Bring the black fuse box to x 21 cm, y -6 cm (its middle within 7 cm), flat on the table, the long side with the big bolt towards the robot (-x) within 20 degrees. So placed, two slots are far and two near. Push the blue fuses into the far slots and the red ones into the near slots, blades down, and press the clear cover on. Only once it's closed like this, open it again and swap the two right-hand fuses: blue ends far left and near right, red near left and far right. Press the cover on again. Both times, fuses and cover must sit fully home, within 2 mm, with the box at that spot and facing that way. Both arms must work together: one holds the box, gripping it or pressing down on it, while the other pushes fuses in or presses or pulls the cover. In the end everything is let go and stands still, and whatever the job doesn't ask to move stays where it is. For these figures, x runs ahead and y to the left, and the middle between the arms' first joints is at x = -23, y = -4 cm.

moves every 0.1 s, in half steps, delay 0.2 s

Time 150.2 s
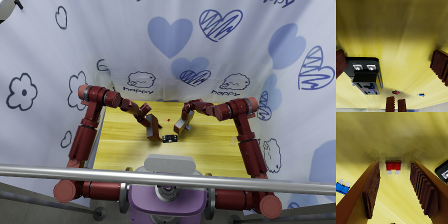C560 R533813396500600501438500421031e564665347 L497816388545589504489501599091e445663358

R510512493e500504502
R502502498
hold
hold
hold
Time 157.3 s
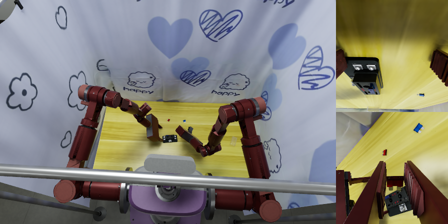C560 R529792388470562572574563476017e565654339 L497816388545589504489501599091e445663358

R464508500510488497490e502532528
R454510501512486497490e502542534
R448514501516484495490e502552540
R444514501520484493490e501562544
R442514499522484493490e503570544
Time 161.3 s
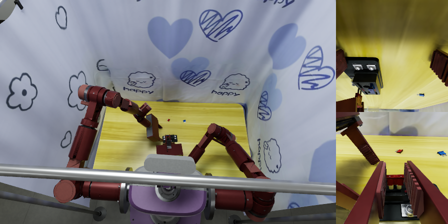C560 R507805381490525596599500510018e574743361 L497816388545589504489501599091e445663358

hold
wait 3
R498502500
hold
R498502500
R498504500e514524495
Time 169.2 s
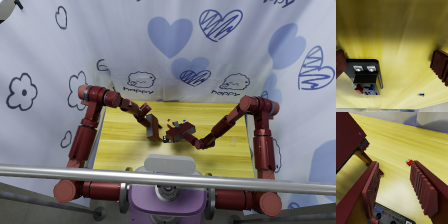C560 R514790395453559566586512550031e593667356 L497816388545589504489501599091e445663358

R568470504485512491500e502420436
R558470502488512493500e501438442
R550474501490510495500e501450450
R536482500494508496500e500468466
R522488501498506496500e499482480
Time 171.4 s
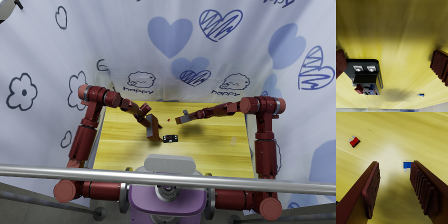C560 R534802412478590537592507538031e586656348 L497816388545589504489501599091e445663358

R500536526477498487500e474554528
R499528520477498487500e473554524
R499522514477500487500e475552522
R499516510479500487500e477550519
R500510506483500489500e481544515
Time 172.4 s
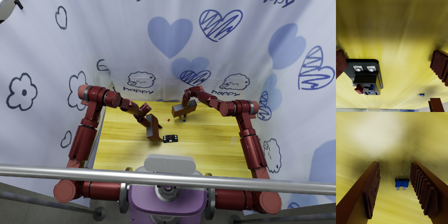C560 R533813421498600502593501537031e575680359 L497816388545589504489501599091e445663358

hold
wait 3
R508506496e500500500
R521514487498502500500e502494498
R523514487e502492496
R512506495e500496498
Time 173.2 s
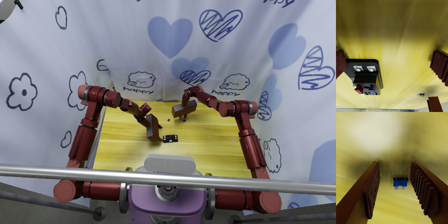C560 R535814420499600501593500538031e574681359 L497816388545589504489501599091e445663358

hold
hold
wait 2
R500502500502502500500e498500500
R498506502e498504500
R498506502e498508502
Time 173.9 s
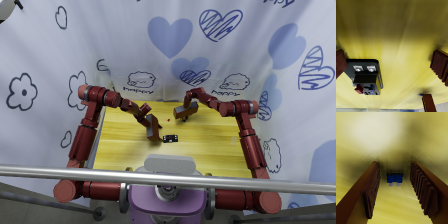C560 R537816418499600500593500537031e574680359 L497816388545589504489501599091e445663358

Re500504502
hold
hold
hold
hold
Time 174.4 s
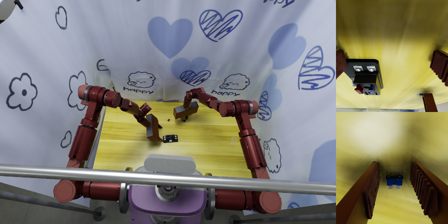C560 R537816419499600501593500536031e574680359 L497816388545589504489501599091e445663358

R500502500500502500500
R500504498500504500500
hold
R500504500
R500504500
R500504500e512508507
R500504500e515510509
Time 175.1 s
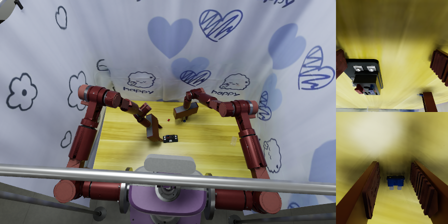C560 R537817419499600501594500535031e574681359 L497816388545589504489501599091e445663358

R500500500
R500500500
hold
R500498500
R500496498
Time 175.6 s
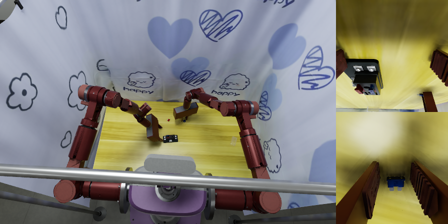C560 R537817419499600501594500534031e576681360 L497816388545589504489501599091e445663358

hold
hold
hold
R500500500500500500469
R500500500500500500469
R500500500500500500483
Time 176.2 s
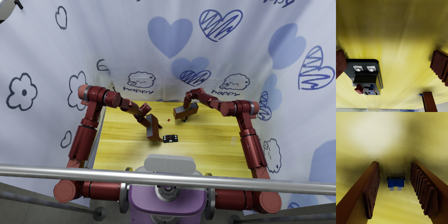C560 R537817419499600501594500534024e576681360 L497816388545589504489501599091e445663358

R500500500500500500483
R500500500500500500483
R500492500
R500484500
R500464502
R500448502
R493432490
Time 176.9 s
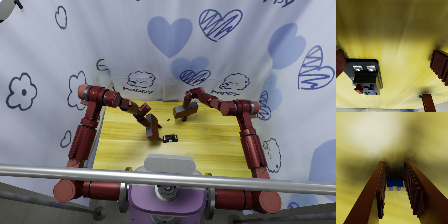C560 R537815418500600501594500535018e576679359 L497816388545589504489501599091e445663358

R487420477
R489450487e511464485
R496486498e512494501
hold
hold
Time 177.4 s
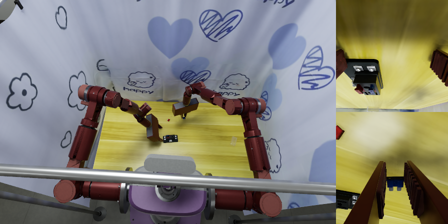C560 R535800416499600501594500535018e577669355 L497816388545589504489501599091e445663358

hold
Re500500500
R498504500504492500490e498496498
R496510498506484502490e498492496
R494516496508478504490e498490494
R494518496514474503490e495486490
R494520494516468503490e495482488
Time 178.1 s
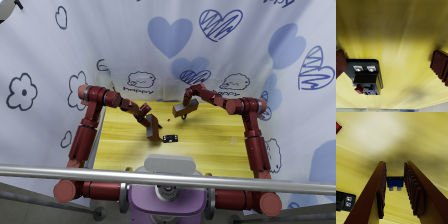C560 R534802415498600504591500542018e578668355 L497816388545589504489501599091e445663358

R496518492518464501490e493482486
R495518488520462501490e493480484
R497514486522458501490e493478482
R503512486526456498490e493476482
R505508482528456496490e493476480
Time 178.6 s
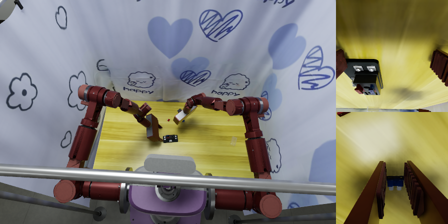C560 R533807413492598520571492570017e576664351 L497816388545589504489501599091e445663358

R509502477528454494490e491476481
R513494477530456492490e491476479
R517488475529460490490e491476479
R518482473529458488490e493476478
R522476473529462488490e495478478
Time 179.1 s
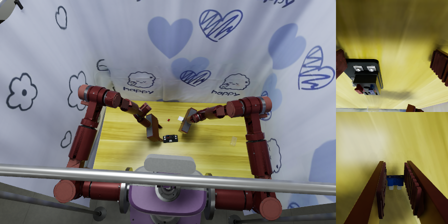C560 R534808407485590540536468588017e574657346 L497816388545589504489501599091e445663358

R524474472529464486490e493480480
R526470472529468484490e493482480
R526466472529472484490e493482480
R524464472525476484490e493484482
R523466475523480485490e495486484
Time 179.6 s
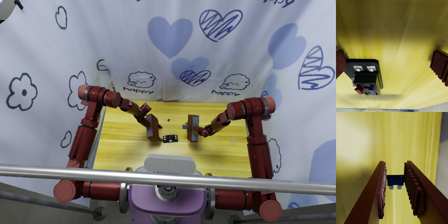C560 R540801400479579557499441581018e572652341 L497816388545589504489501599091e445663358

R519468479519484489490e495490486
R515474483515488489490e497490488
R511480489511490491490e498494492
R508488494506496496490e498496496
R504494498e500498498
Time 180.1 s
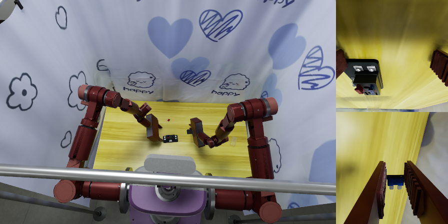C560 R545793394478570568479429567018e571649337 L497816388545589504489501599091e445663358

hold
hold
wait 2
R494502502500500504490e502506508
R478508505503504512490e501518518
R458514509503512524490e498534532
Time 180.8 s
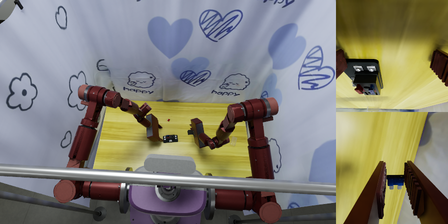C560 R546792393478569569478428566018e571649337 L497816388545589504489501599091e445663358

R440518510502518536490e497550544
R426522508503520544490e497566552
R422522507501526552490e495580556
R422522503499530558490e493592557
R426520498500534562490e491604555
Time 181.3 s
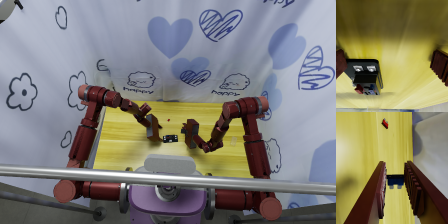C560 R532796396469559575511424564018e570662347 L497816388545589504489501599091e445663358

R433520492500538566490e491616551
R447520485498540566490e491622543
R463520480498542564490e490622533
R477518477500542560490e489622525
R488518471499540556490e491616515
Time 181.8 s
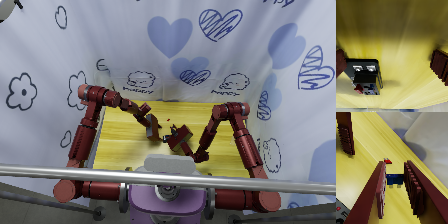C560 R515799396467538587572451549017e568689360 L497816388545589504489501599091e445663358

R500516468499538550490e492604506
R506514468501534542490e492590500
R510512471502528532490e494574496
R509510477501520522490e496554496
R505506486499512512490e498532496
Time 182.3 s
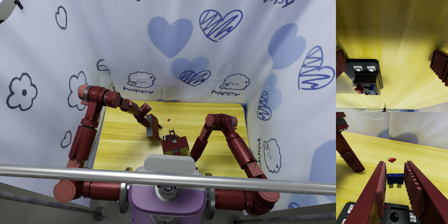C560 R514802389484525596598492518017e566716363 L497816388545589504489501599091e445663358

R502504494498504504490e500512498
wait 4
R502502498
R504502498
R504502500e533534508
R504504500e543544509
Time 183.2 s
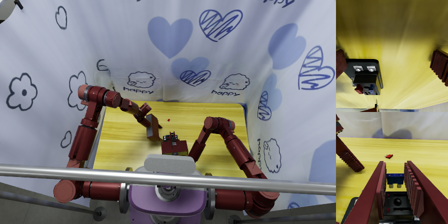C560 R515804386490524596599500511017e566723362 L497816388545589504489501599091e445663358

R506506498
R504504498
R504504500e524528503
R504504498e530536502
R508506498
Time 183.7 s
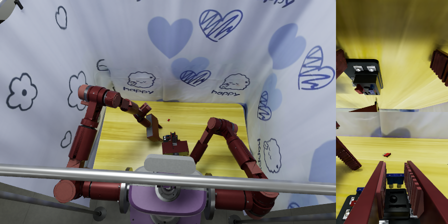C560 R516805386490524596599500511017e572728364 L497816388545589504489501599091e445663358

R504504498
R504504500
R504504500e524528501
Re522528501
R504504498
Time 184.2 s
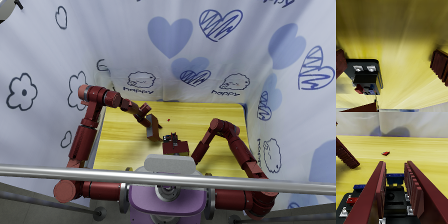C560 R517805386490524596599500511018e576732364 L497816388545589504489501599091e445663358

R500500500
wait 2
R498500498
R496500498
R496500498
Re514522497
Re516522497
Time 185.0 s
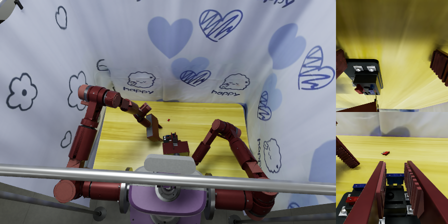C560 R517806386490524596599500511018e579736364 L497816388545589504489501599091e445663358

hold
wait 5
R500502502
hold
R500504500e512520497
R500506500e516526497
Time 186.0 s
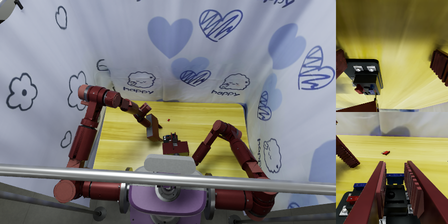C560 R517806386490524596599500510018e581738364 L497816388545589504489501599091e445663358

R502508500
R500506500
hold
hold
hold
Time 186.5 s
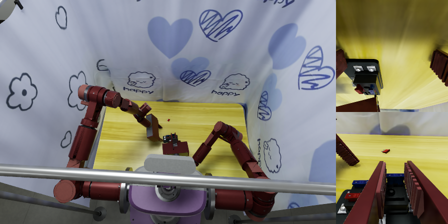C560 R517807386490525596599500510018e583742363 L497816388545589504489501599091e445663358

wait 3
R500502500
R500504500e510518495
R500506500e512520495
R502506500
R500504500
R500504500
R500506500
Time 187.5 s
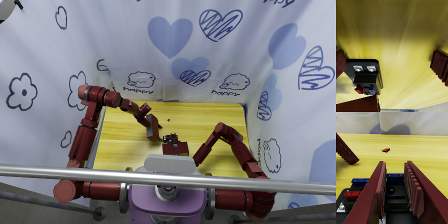C560 R517808386490524597599500510018e584744363 L497816388545589504489501599091e445663358

R500506500e510518495
R500506500e512520495
R502508500
R500506498
R500506498
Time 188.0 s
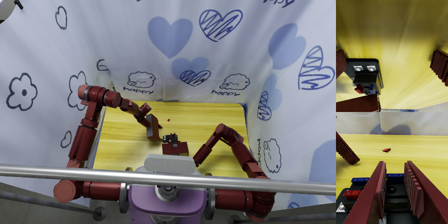C560 R516808386490523597599500510018e586746362 L497816388545589504489501599091e445663358

R500506500
hold
Re504510498
Re504510498
hold
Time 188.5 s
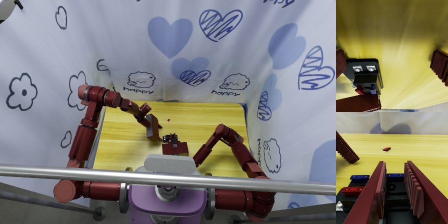C560 R516809386490523597599501510018e586747362 L497816388545589504489501599091e445663358

hold
hold
R500500500
hold
R500500498500500500514
R500500500500500500510
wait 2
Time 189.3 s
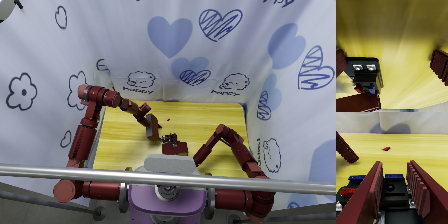C560 R516809386490523597599501510027e586748362 L497816388545589504489501599091e445663358

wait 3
R500496500 L498498500
R500494500 L498496500
R502492500
R500492500 L500498500
R500494500e508510498 L500496500
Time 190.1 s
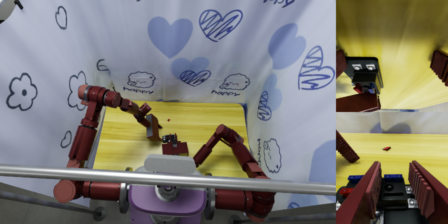C560 R516809385490524597599501510028e587748362 L497816388545589504489501599091e445663358

R500494500e510510497 Le488498505
R500494500 L500498500e486498505
R498494500 L500498500
R500494500 L500496500
R500494500
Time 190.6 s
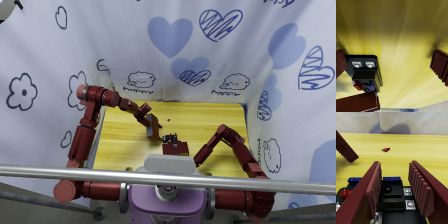C560 R517808385490525596599500510027e588748362 L497815388545589505489501599091e444662359

R500494500
R500492500502500500504 L500494500500500500479
R498490500 L500490500500500500479
R498494500 L500492500500500500491
Re508508498
